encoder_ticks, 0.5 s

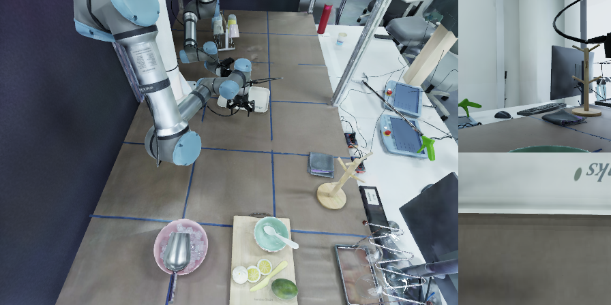R joints 33 -66 102 -87 113 -17, 419 -211 74, 0 1 -100, 99 -13 0, 87. L joints -11 -127 -86 -5 47 171, 444 -4 106, 77 -63 -2, -63 -77 0, 71. Camera 419 -1130 1006, -4 58 -82, 100 7 0
2427,1303,3212,1055,3329,1849,87,1923,603,1064,1991,2578,3993,71

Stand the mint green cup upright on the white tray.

2427,1303,3212,1055,3329,1849,87,1929,593,1126,1938,2574,3996,31
